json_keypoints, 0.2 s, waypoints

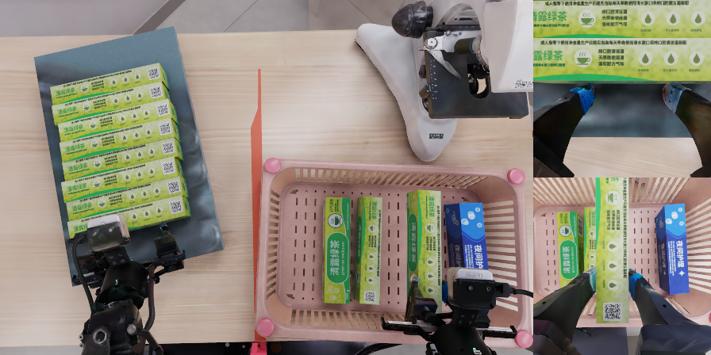R 204 -252 148, 55 -5 -84, -9 -100 0, 27. L 288 194 85, 59 13 -79, 20 -98 -1, 79. Camera 292 -18 714, 13 -1 -99, -3 -100 0
{"right": {"points": [138.6, -246.7, 248.3, 206.2, -228.9, 148.0, 202.0, -275.7, 147.9]}, "left": {"points": [216.6, 177.7, 180.0, 298.0, 145.2, 84.2, 277.7, 242.3, 85.4]}}

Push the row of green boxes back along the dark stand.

{"right": {"points": [138.6, -246.8, 248.2, 204.9, -242.4, 147.8, 203.2, -262.3, 147.8]}, "left": {"points": [210.7, 178.0, 191.9, 295.7, 145.9, 98.7, 275.2, 244.2, 100.4]}}
